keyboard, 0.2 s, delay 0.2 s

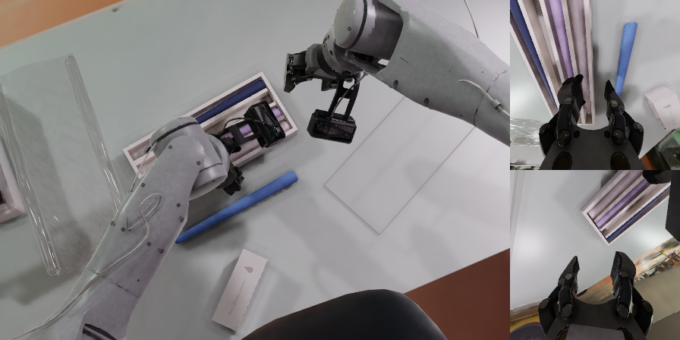R 82 1166 397, -33 94 0, -94 -33 9, 61. L -41 1231 266, 21 96 16, 50 4 -87, 36. Camera 1288, 0 98 21, 100 0 0

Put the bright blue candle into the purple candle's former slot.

R> k2 e5 x1 L> d3 s6
